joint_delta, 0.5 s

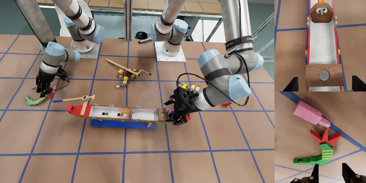R joints 65 -64 146 -216 -105 -165, 470 -520 60, 49 -51 -71, 71 71 -1, 40. L joints -81 -113 -95 -68 61 104, 621 204 153, -3 -50 -86, -100 6 0, 85. Camera 816 17 706, -50 7 -86, 2 100 6

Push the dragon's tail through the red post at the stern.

R501511498490495506499 L500500500500500500501
